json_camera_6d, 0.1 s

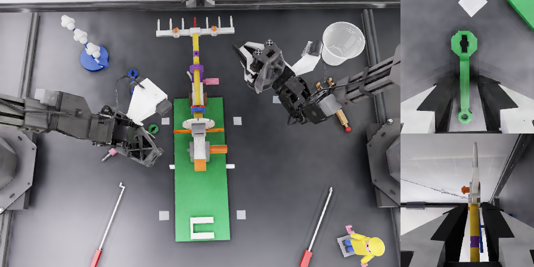R 78 -186 771, -66 -71 23, 3 28 96, 14. L -136 17 817, 19 10 98, 74 64 -21, 20. Camera 800, -1 -29 -96
{"right": {"position": [0.078, -0.186, 0.771], "rotation": [0.748, -0.644, 0.163, 0.035, 0.283, 0.958], "gripper": 0.014}, "left": {"position": [-0.136, 0.017, 0.817], "rotation": [0.643, -0.765, -0.045, 0.743, 0.636, -0.209], "gripper": 0.020}}

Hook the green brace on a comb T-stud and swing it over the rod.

{"right": {"position": [0.078, -0.186, 0.771], "rotation": [0.749, -0.643, 0.164, 0.035, 0.285, 0.958], "gripper": 0.015}, "left": {"position": [-0.136, 0.015, 0.817], "rotation": [0.640, -0.767, -0.049, 0.743, 0.634, -0.214], "gripper": 0.000}}
